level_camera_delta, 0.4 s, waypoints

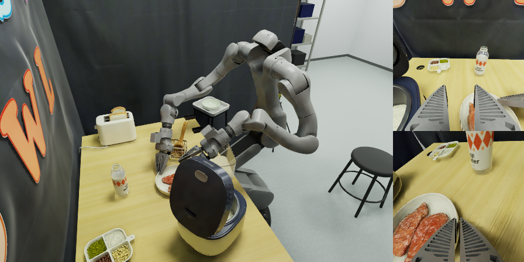R -198 922 956, -13 73 -67, -82 29 49, 7. L -55 745 816, -80 50 -33, -38 -1 92, 63. Camera 953, 0 56 83, 100 0 0

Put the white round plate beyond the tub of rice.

R501502499500500500493 L500500500500500500501
